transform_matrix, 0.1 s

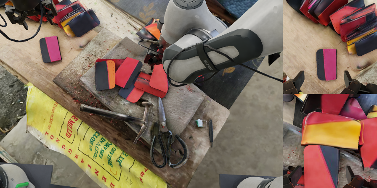R 409 -90 63, -3 3 -100, -19 -98 -3, 88. L 528 349 126, 0 0 -100, 30 -95 0, 81. Camera -1 1 876, 37 -2 -93, 5 -100 4
right matrix: 0.981 -0.192 -0.028 0.409 -0.191 -0.981 0.032 -0.090 -0.033 -0.027 -0.999 0.063; gripper: 0.088
left matrix: 0.953 0.302 0.004 0.528 0.302 -0.953 -0.004 0.349 0.003 0.005 -1.000 0.126; gripper: 0.081

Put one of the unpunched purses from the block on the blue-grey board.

right matrix: 0.980 -0.200 -0.008 0.414 -0.200 -0.979 0.033 -0.085 -0.015 -0.031 -0.999 0.052
left matrix: 0.954 0.301 0.003 0.528 0.301 -0.954 -0.004 0.349 0.001 0.004 -1.000 0.125
